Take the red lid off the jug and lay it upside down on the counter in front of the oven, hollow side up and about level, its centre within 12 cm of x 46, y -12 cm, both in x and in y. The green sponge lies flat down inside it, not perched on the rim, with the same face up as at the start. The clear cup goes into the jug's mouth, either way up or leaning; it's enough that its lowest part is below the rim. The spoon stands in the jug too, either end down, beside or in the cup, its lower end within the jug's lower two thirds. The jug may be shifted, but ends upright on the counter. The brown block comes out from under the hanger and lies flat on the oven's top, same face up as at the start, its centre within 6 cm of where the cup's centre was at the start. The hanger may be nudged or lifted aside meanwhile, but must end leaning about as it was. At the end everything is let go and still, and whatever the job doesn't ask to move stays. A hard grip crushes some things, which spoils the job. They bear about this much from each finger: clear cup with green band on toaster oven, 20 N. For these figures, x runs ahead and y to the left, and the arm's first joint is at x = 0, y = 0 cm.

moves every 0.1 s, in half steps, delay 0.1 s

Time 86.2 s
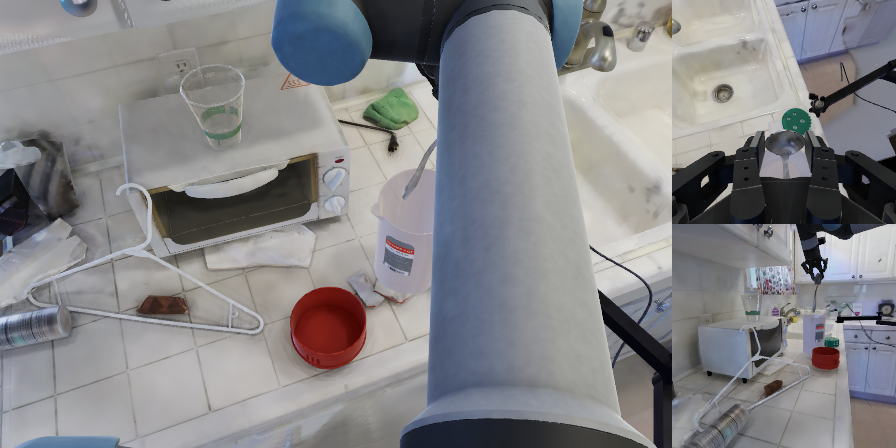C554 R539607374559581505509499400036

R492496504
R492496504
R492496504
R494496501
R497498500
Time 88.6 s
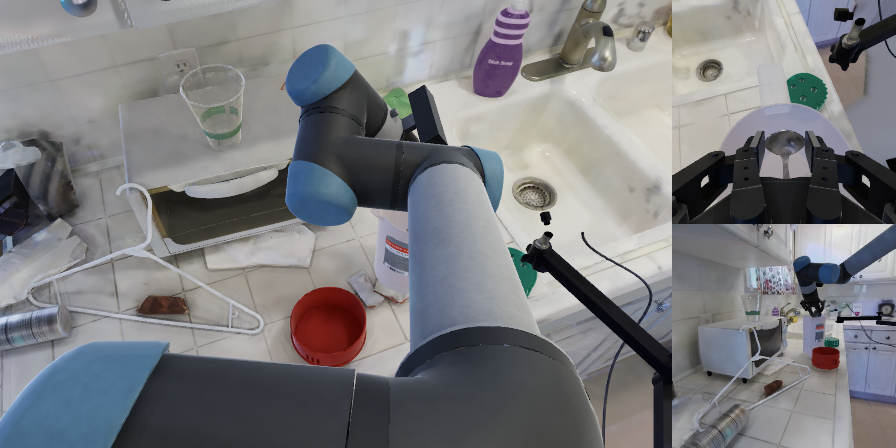C554 R537655374559581506509500400036

R501516498499500502510
R501506498499500502510
R504506498
R504506498
R503504500
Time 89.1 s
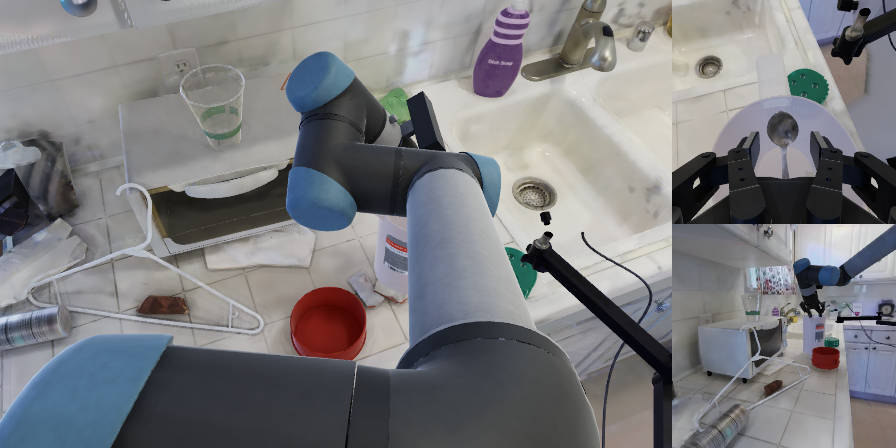C554 R537657374558581506510500400046

R503502500
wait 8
R497484500
R493470499
R481434498503500503500
R470410499
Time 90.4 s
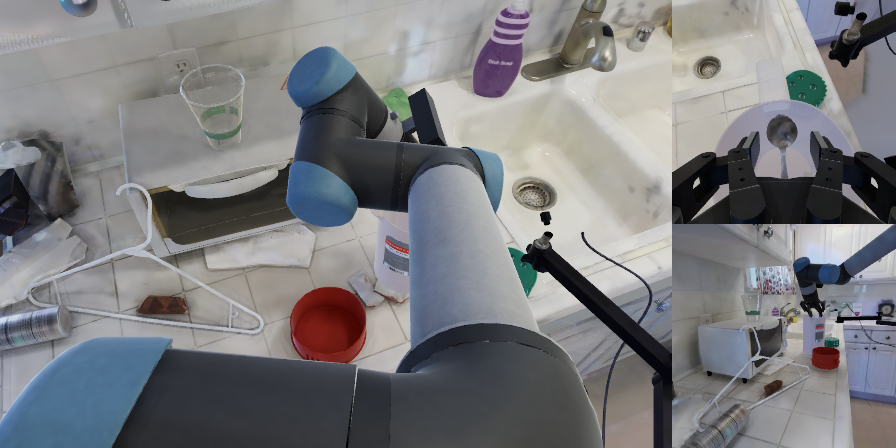C554 R537655374558581505509499400046

R439396502519500518500
R417402505531500532500
R388408508545506549500
R378412512546510555500
R368422514545520559500
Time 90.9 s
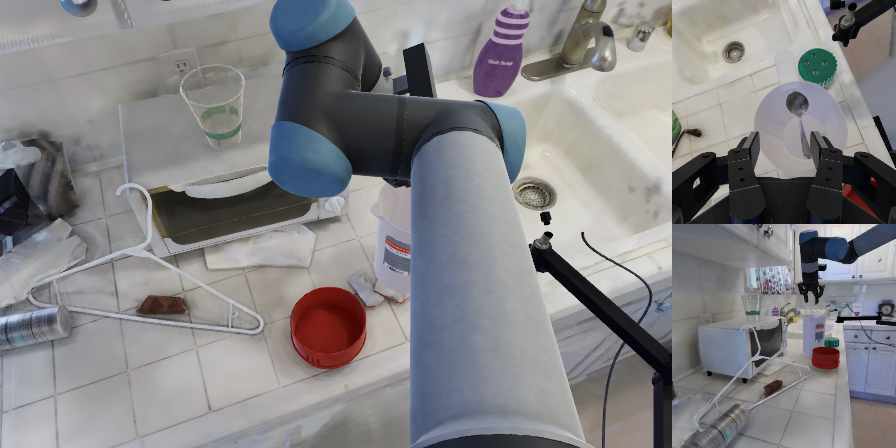C554 R522635375539590520504520402046

R363430518544524561500
R357442521540532563482
R352448525538536564482
R349462528533542568485
R348470529529546569500
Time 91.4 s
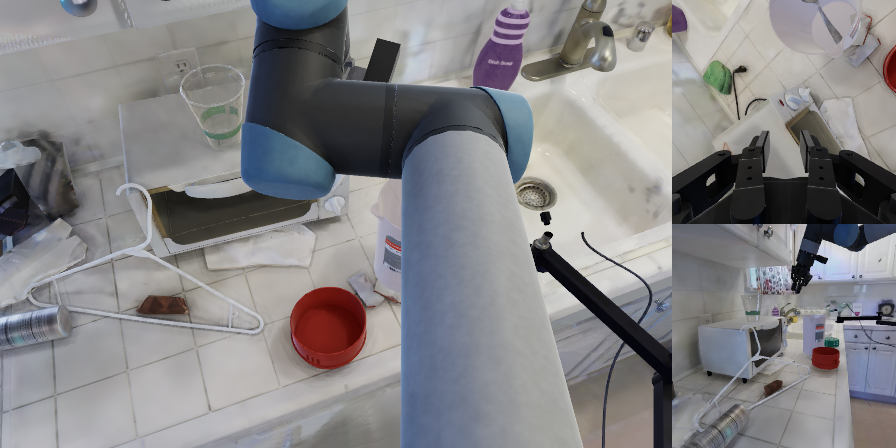C554 R493621380503589545465543417029

R346480533525548571500
R344486534522550572500
R353498536517548568500
R364506535513546564500
R391520533507536552500
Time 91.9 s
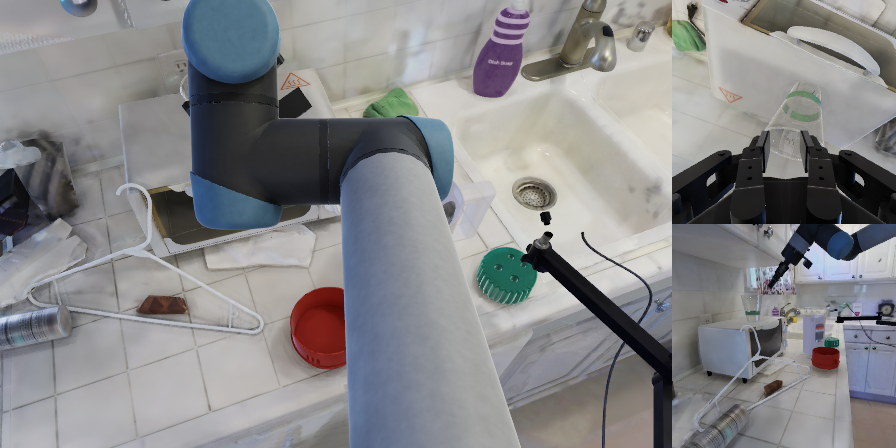C554 R462617389480573565417523448028

R409528530502530542500
R442530521498518524500
R462524513496512515500
R479512504498502506500
R483504499
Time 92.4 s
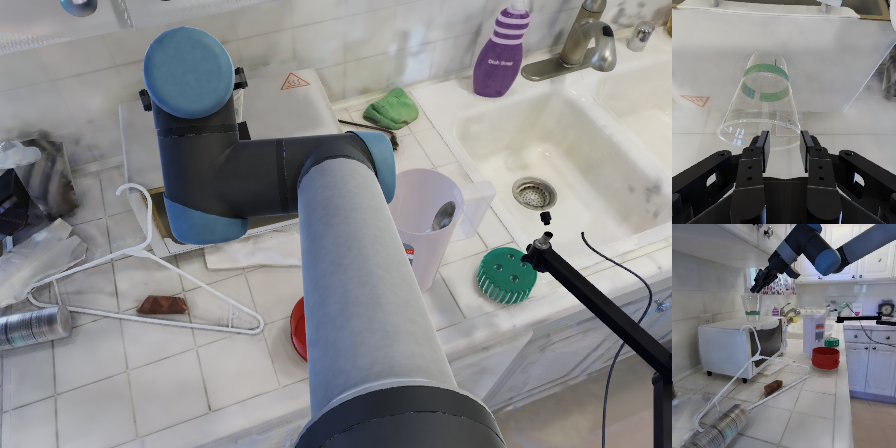C554 R449623396476567570406501466028

R485498496
R488498496
R490498497
R491498495
R493500497
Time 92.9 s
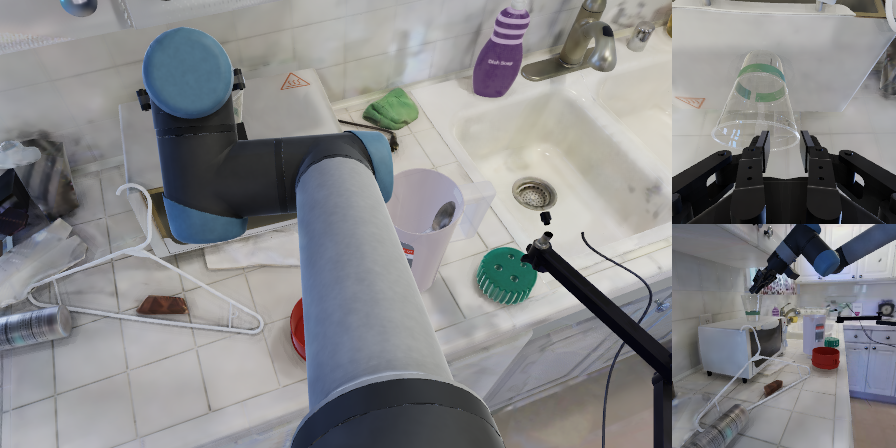C554 R448623396475567570406500466028

R494500498
R494498498
hold
hold
hold
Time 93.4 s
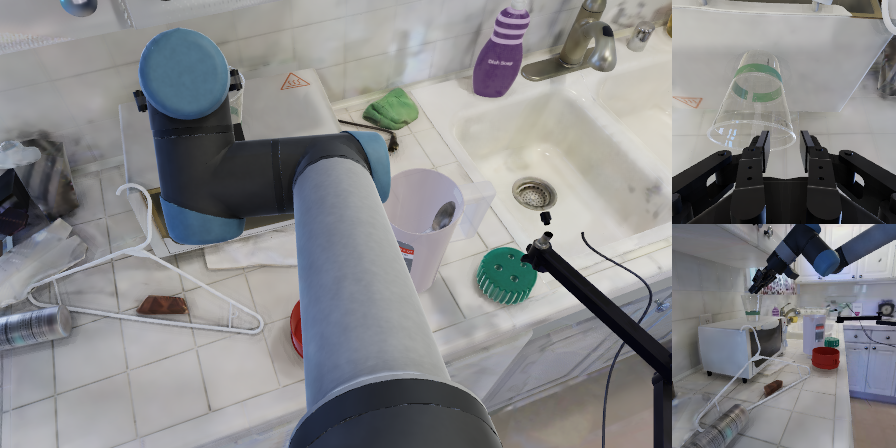C554 R447623395474567570406500465028

hold
R495508506
R490516512
R484526520
R481528523
R483528525
R485524522
R492514514500500500485
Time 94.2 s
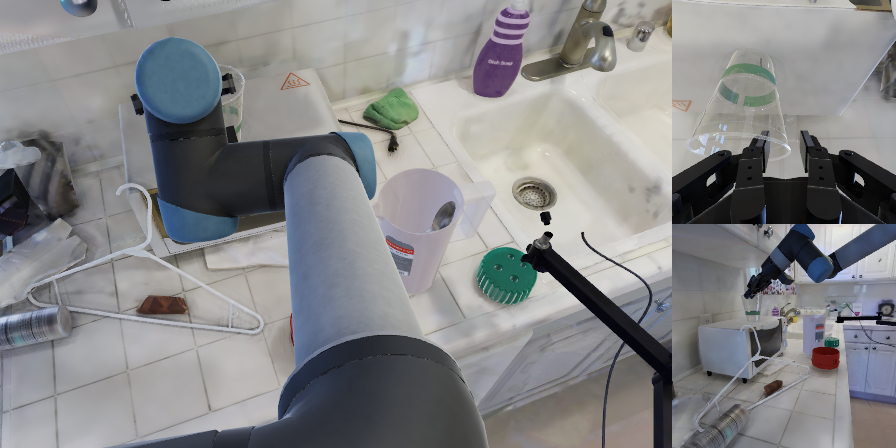C554 R444628400474567570406500465028

R496508505500500500485
R499502502500500500487
hold
hold
R500504500
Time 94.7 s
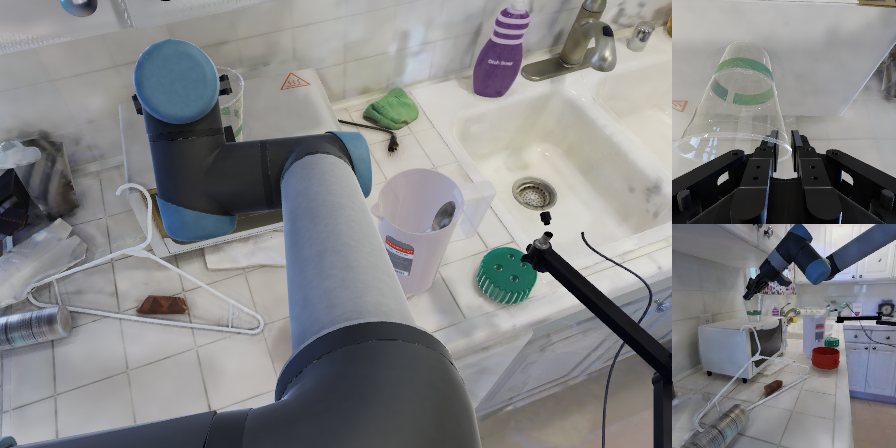C554 R443629401474567570406500465013

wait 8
R500502500504500488500
R502502501508500478500
R502502501514500460500
R502500501519500451500
R500498500520500447500
R499498502520500449500
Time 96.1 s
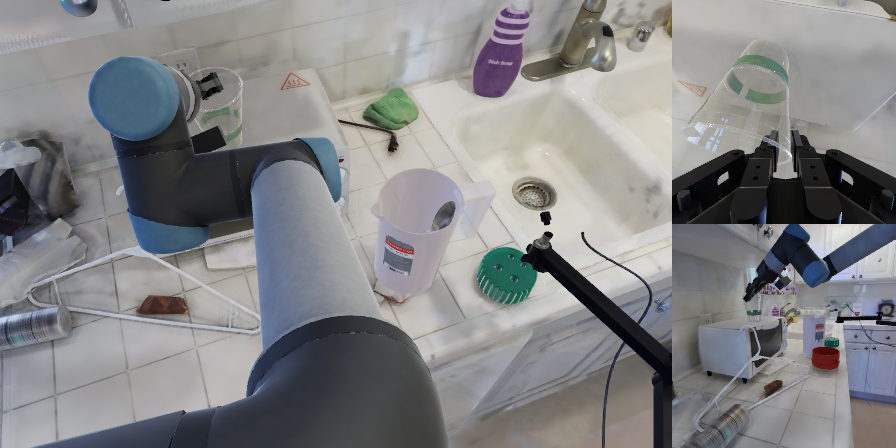C554 R443630401491565576409526467013

R499484502514500463500
R499468502510500475500
R521458493504504485500
R541456487503506490500
R578466473504512495500
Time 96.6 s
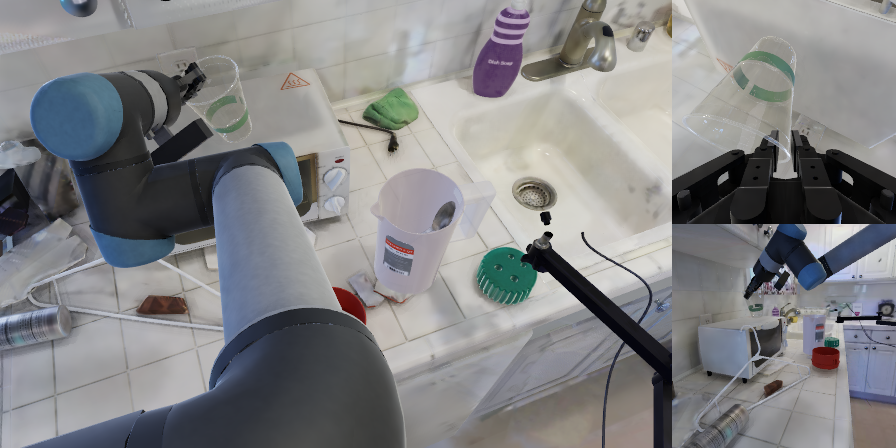C554 R445626400507559581418550471013

R605476469503516500500
R625486462502520501500
R630486463502520501500
R631486461502520501500
R630486463502522501500
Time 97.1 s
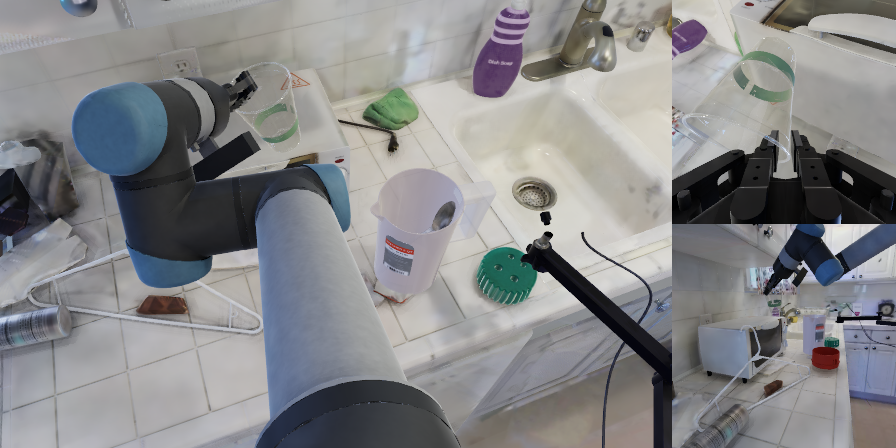C554 R466623392517558580416551481013

R630486463500522503500
R631486461500522503500
R631486461500520503500
R629486460502520501500
R629488460502522501500
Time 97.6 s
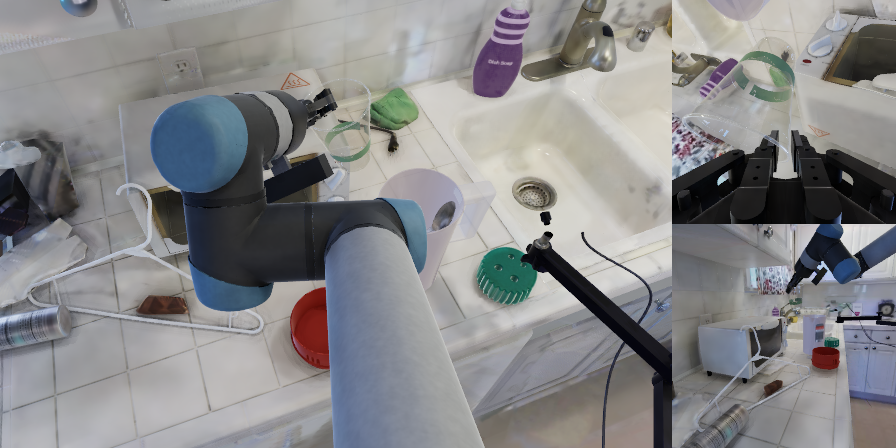C554 R493622383528559576413549494013

R629488460500522500500
R617492463500520500500
R604496466500516500500
R569508478502510501500
R542516490502506501500
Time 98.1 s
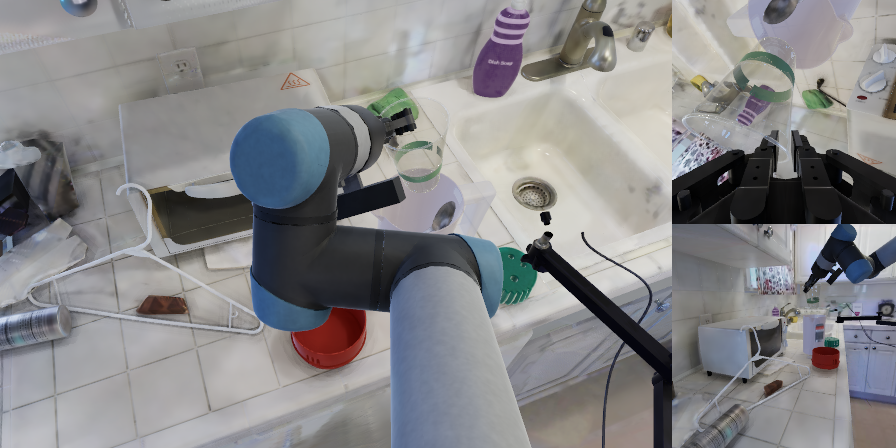C554 R516622375538559572413549505013

R518512497
R514504498
R512498497
R511496499
R511496499
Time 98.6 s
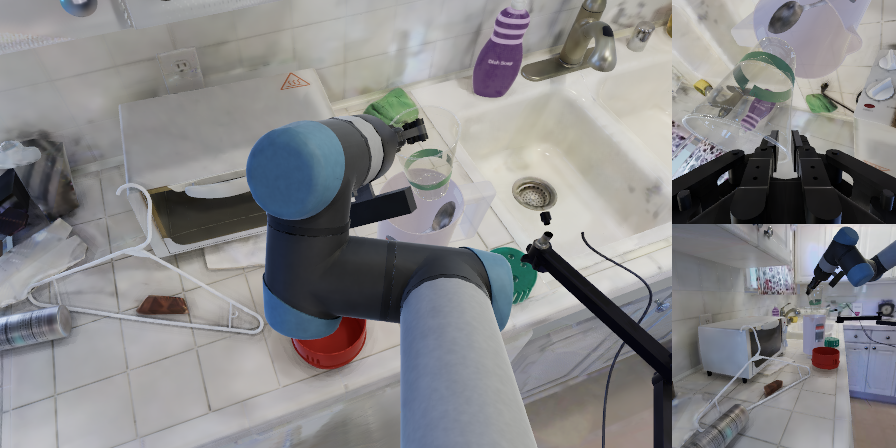C554 R518624375538559571413549506013

R511494499
R508496499
R506496499
hold
hold
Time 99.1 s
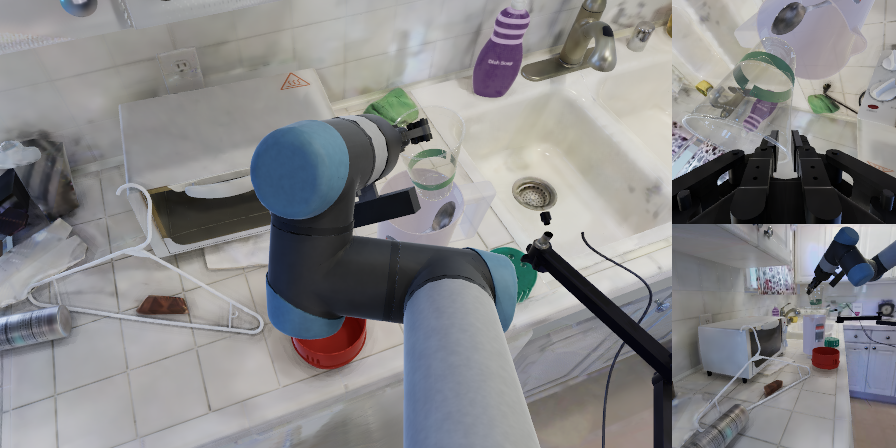C554 R520624375539559571413549507013

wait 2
R500514500
R500528500
R500552500
R500568500
R500578500
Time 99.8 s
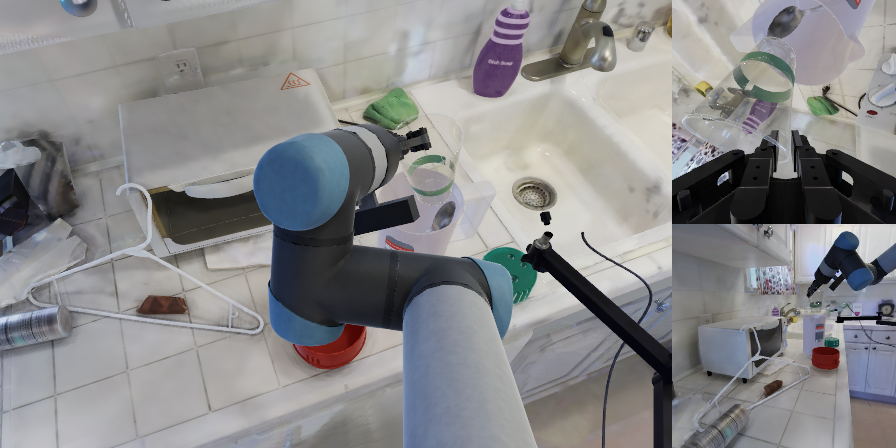C554 R520628375539558572413549508013

R500576500
R500566500
R500556500
R500546500
R498542499
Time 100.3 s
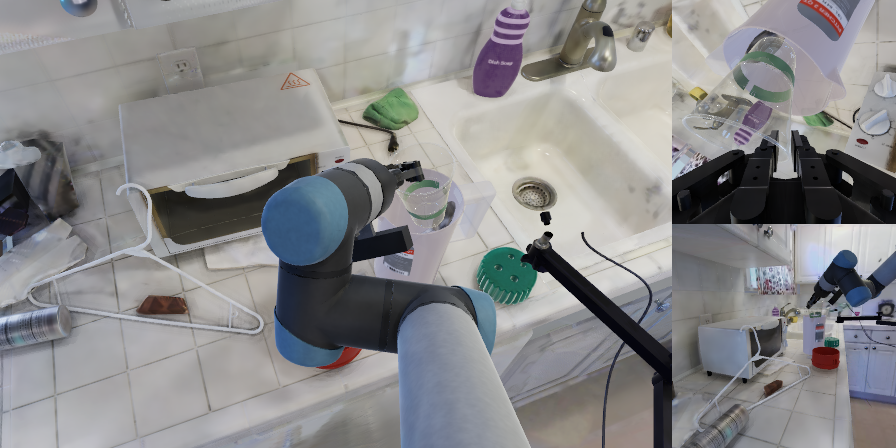C554 R520642375539558572413549508013

R498538499
R498534499
R498524499497500500511
R498514499497500500511
R498508499500500500509
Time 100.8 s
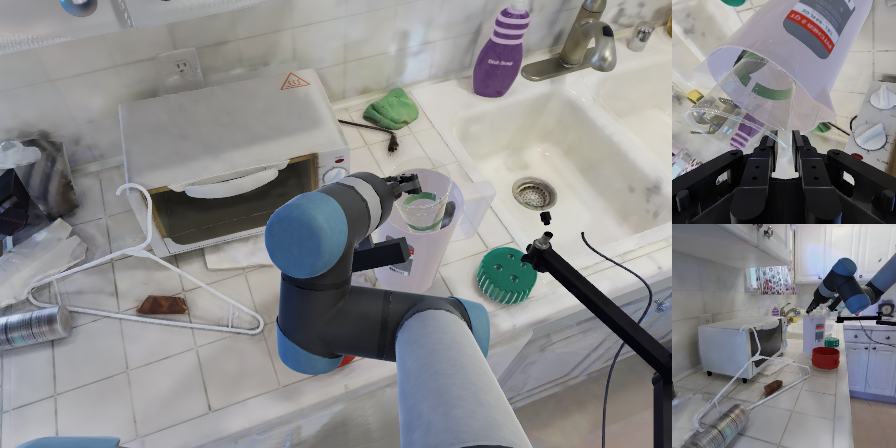C554 R520647375539558571413549507019

R498506499
R498506499
R498506499
R500506500
hold
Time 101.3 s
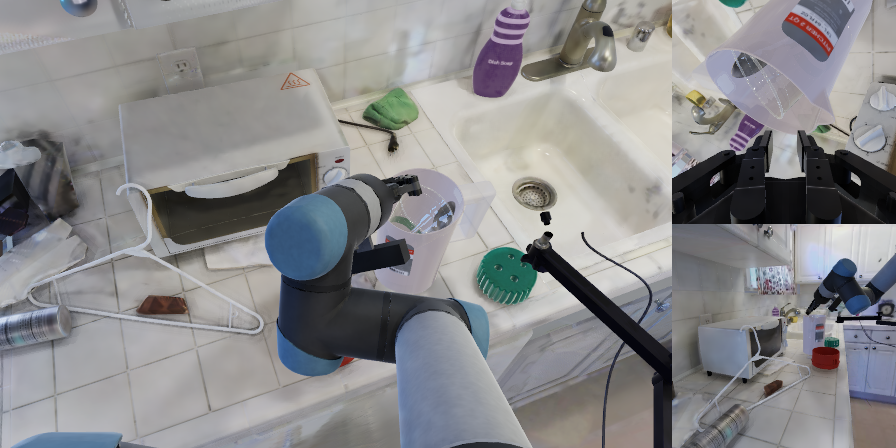C554 R520648375539558572413549508024

hold
hold
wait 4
R495488493
R493478487
R489464481
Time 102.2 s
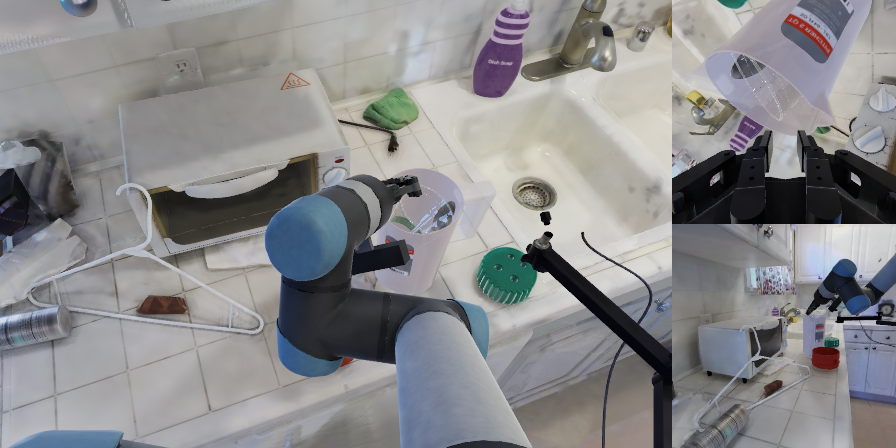C554 R520648374539558571413549508024

R486460479
R489452466
R494450454502502501500
R525466428506510505500
R558484408511520509500
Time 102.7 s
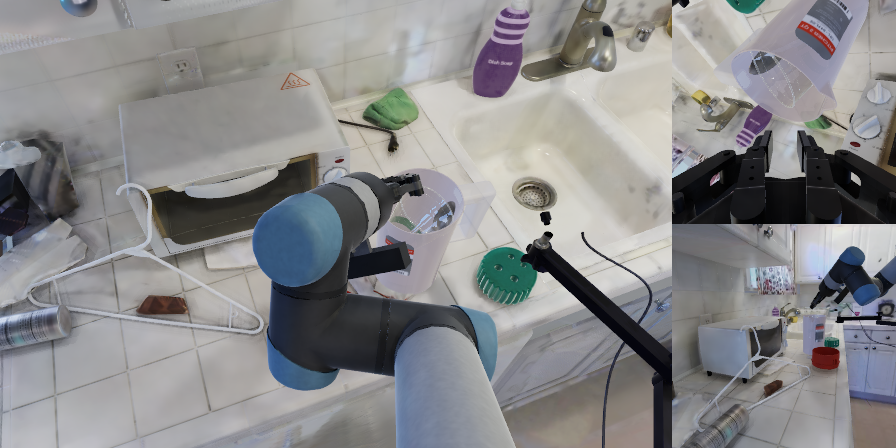C554 R519639367539558571413548509024

R591524409513526513540
R601546425512528517540
R607576453512526520540
R606586464512526520540
R603600483511526522533
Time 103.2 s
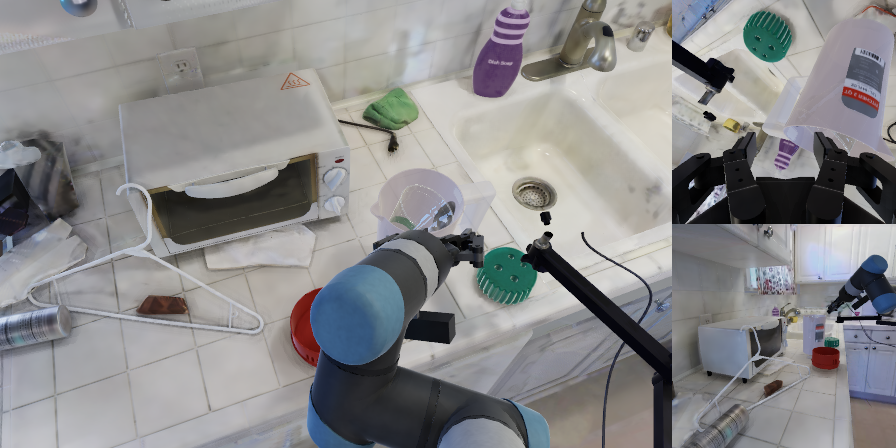C554 R539648350546557568412536530058

R600602490509526520520
R595608507510526523507
R590610516510526523500
R581610534510526526500
R575608544510526526500
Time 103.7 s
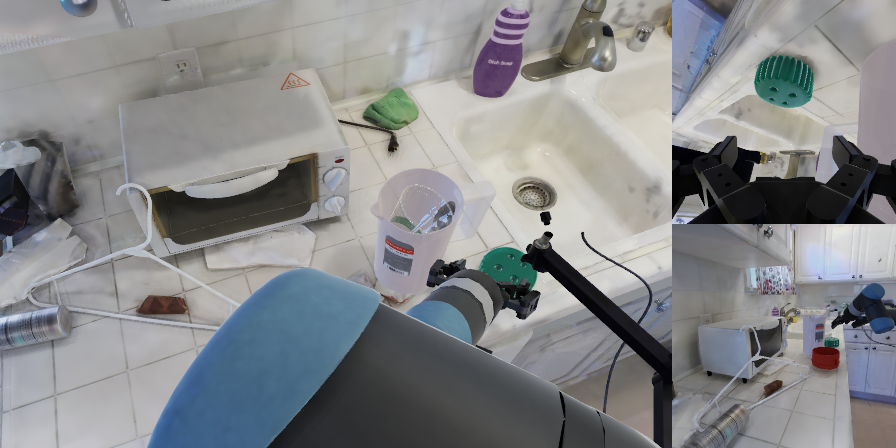C554 R560672350549561563415518549085

R557590551510522523500
R545576549509520520500
R528546538507514513500
R519530528505510509500
R510510513
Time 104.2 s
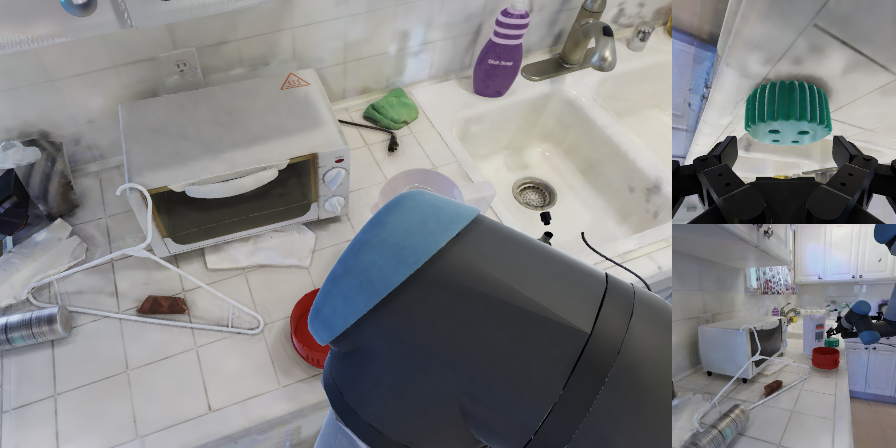C554 R571690360548565559422501563085

R504504508
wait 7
R500508503
R501516508
R502522510
R500522510500500497500
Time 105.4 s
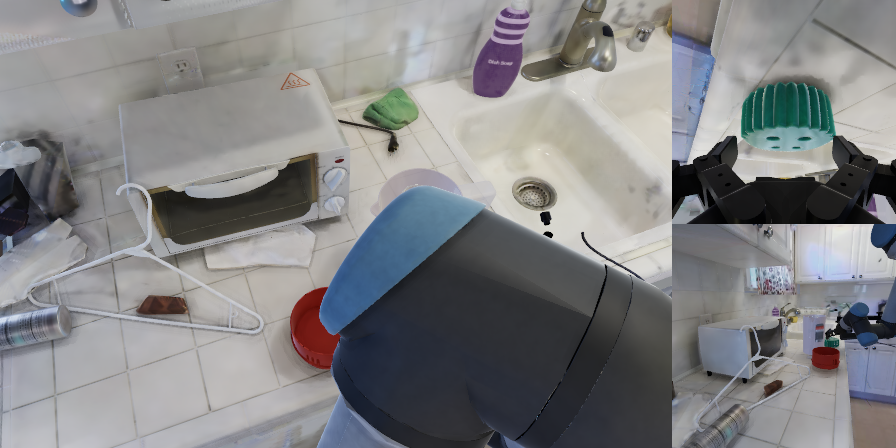C554 R572693362548565559423500564085

R498522506
R496522505
R496520502
R496518502
R496516502
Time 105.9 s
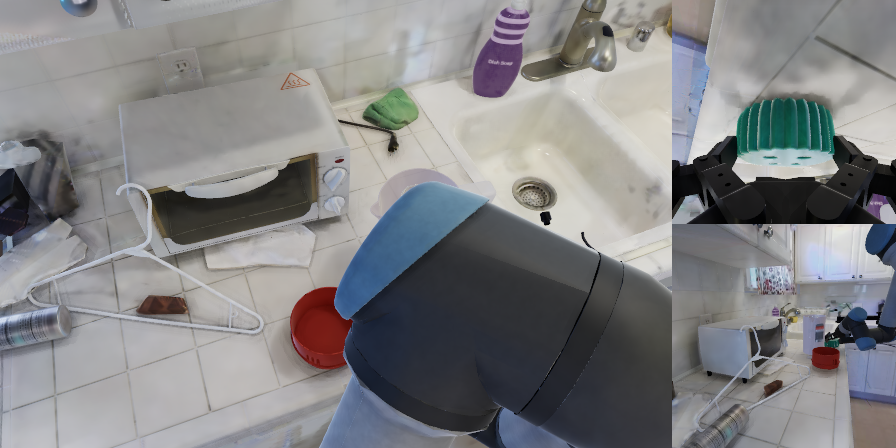C554 R572698363549564559423501564085

R496516502
R496510502500498500460
R496504502500498500460
R496498502500498500460
R499498502500500500460
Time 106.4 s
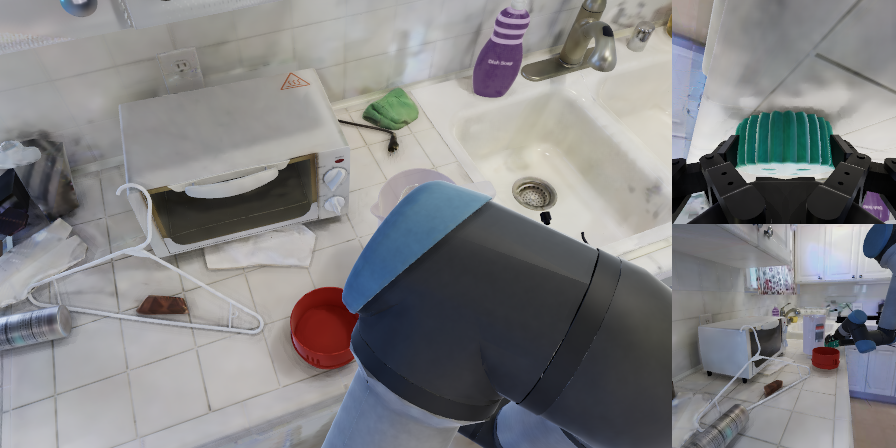C554 R572700363549564559423501564078

R499498502500500500460
R499498502500500500460
R496498502
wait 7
R498488496
R495474493
R476452473
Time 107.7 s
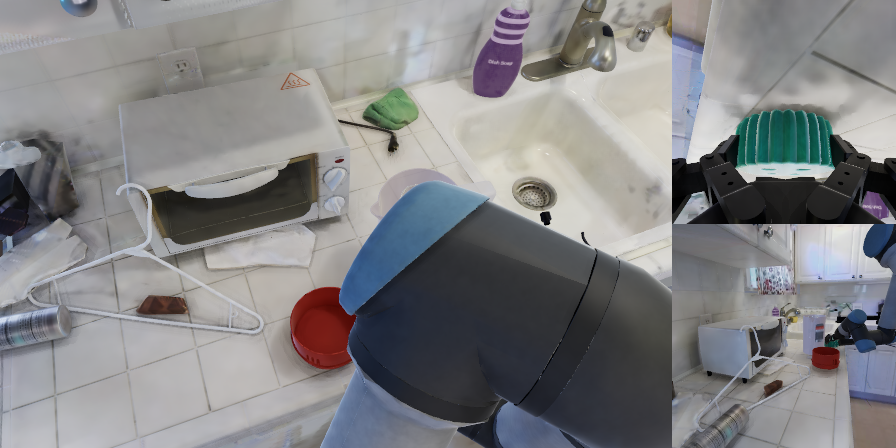C554 R572699363549564559423501564078

R456442452
R426434426500498500490
R410436417
R390440417500494500490
R385444423500494500490
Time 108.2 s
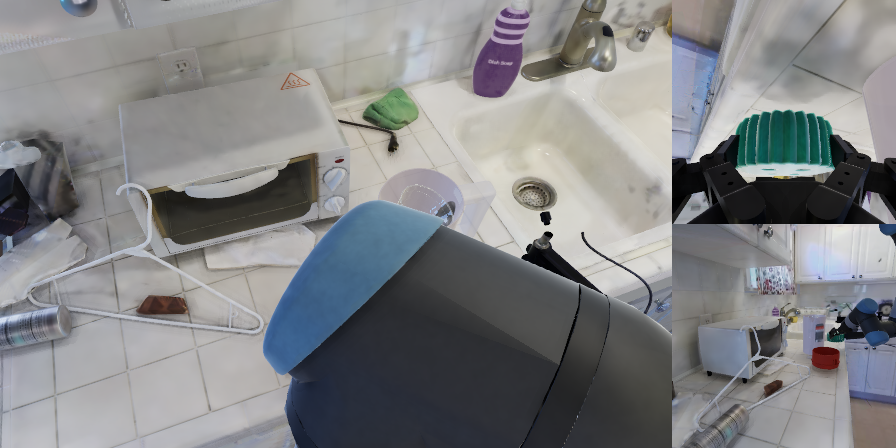C554 R558686350548565559422501563078

R374454437499490502490
R365462448499490502490
R355476466497488503490
R352484476497486503490
R352494489496486505490
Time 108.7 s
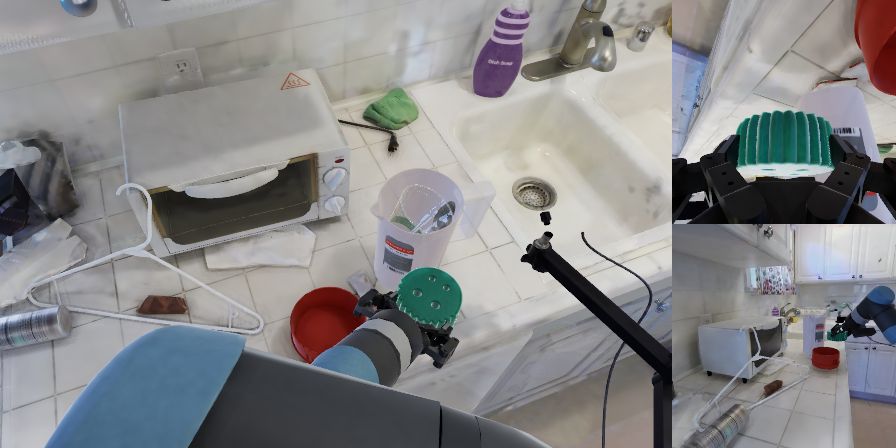C554 R528677338543566562417500556077

R353498492495486503490
R370504496495488503490
R388504500496488502490
R426506502497492500490
R451506504
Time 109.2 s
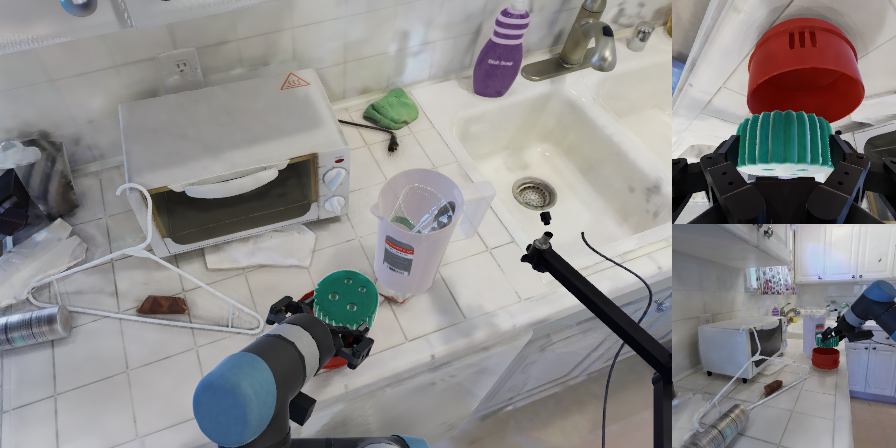C554 R498677336534569564412500548077

R482506503
R492504504
hold
hold
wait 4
R501510493
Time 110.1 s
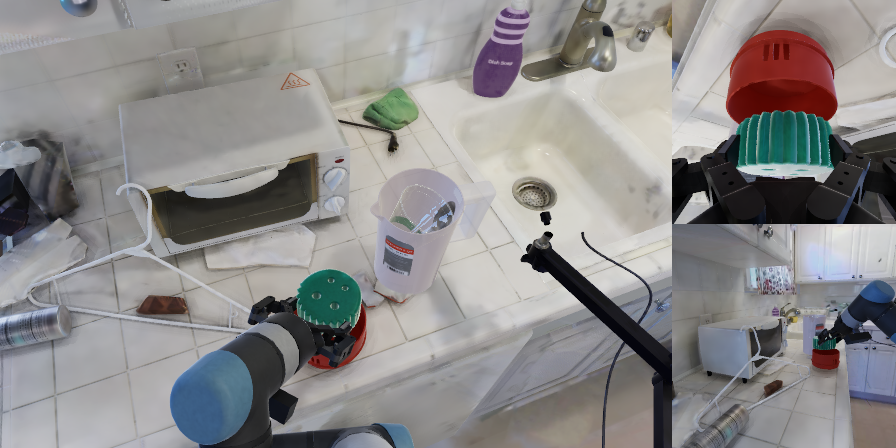C554 R494677337534569564412500547077

R500520484499500502490
R500526484
R500524487
R501522493
R501520493
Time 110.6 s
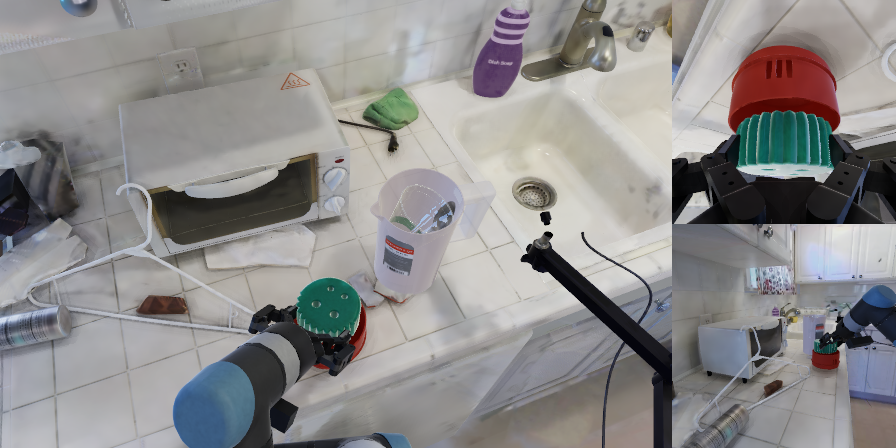C554 R494681335533570564411500546077

R501518496
R501518496
R500516497
R500516497
R500510497500500500514
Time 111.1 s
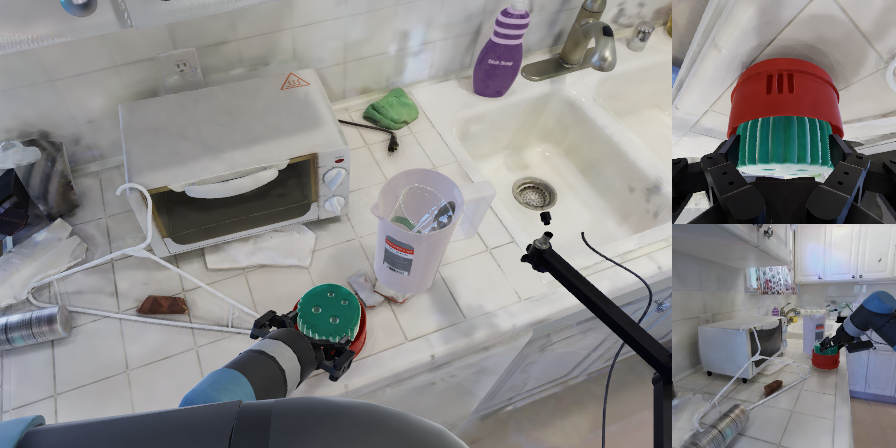C554 R494685335533570564412500547076

R500506497500500500509
R500504497499500502509
R501504496
R501502496
R503500497
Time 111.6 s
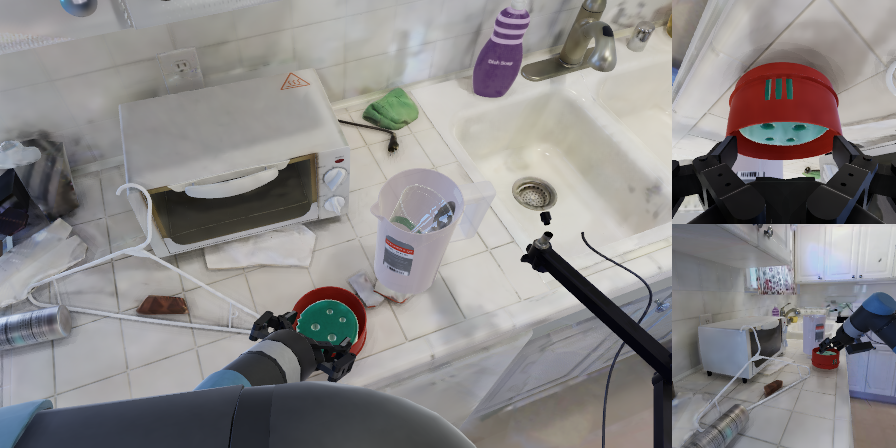C554 R494686334533570564411499546085

hold
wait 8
R497486495
R495470491
R482446481
R469432475
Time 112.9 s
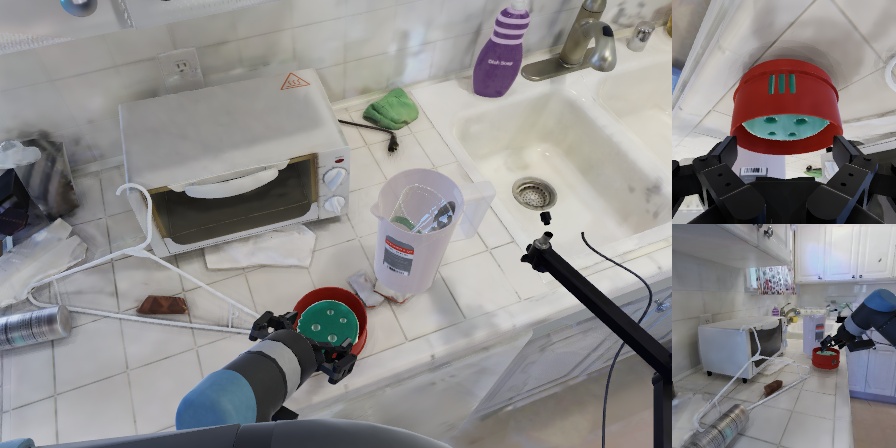C554 R494683333533570563412500547085

R421432467500502500500
R387440465502504501500
R353458466500508503500
R347472470500508503500
R341488475497508503500
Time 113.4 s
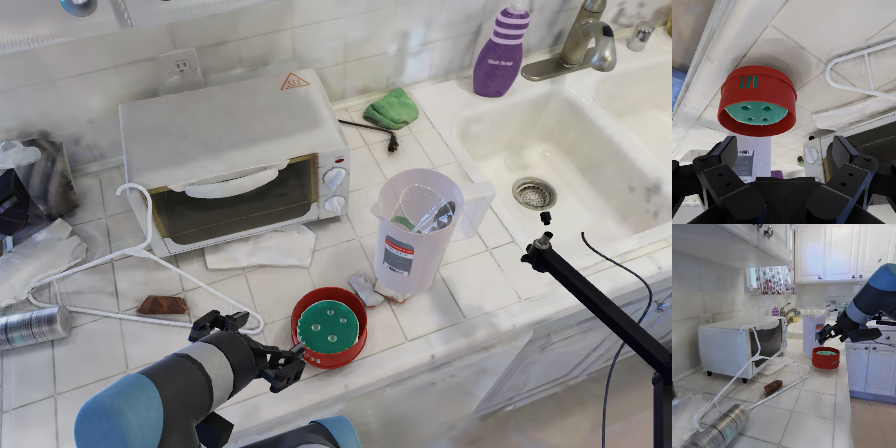C554 R474671326536571561414499551085

R341498478499508502500
R341508480497508503500
R341516480497508503500
R342522486499510502500
R341528490498512499500
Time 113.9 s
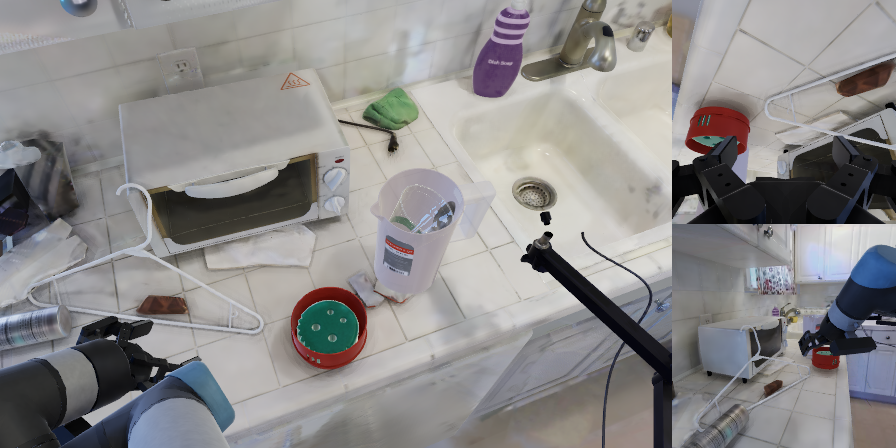C554 R440671322539573556419498558085

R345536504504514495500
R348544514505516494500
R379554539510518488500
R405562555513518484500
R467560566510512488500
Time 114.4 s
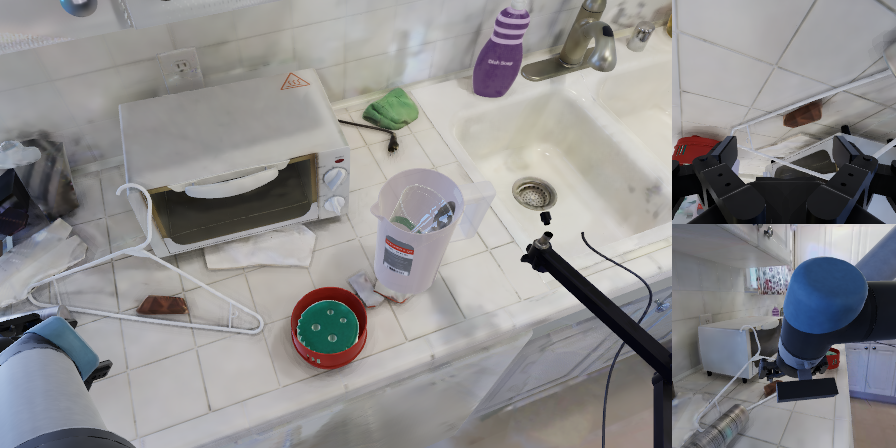C554 R410680327550569553427500569085

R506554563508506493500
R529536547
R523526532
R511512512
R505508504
